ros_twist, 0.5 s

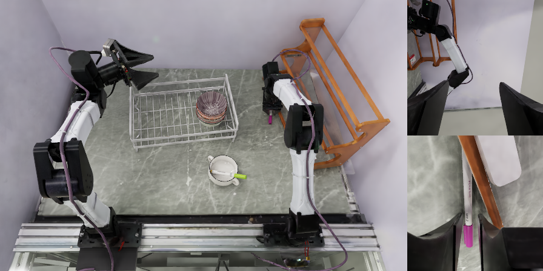R 522 -303 19, 33 -26 -91, -17 -96 22, 22. L 416 165 376, 50 -86 7, -2 7 100, 70. Camera -181 36 967, 52 -4 -85, -1 -100 4

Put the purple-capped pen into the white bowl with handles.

right_twist: {linear: {x: 0.002, y: 0.000, z: 0.001}, angular: {x: 0.00, y: -0.01, z: 0.00}}
right_gripper: {position: 0.010}
left_twist: {linear: {x: 0.000, y: 0.000, z: 0.000}, angular: {x: 0.00, y: 0.00, z: 0.00}}
left_gripper: {position: 0.069}
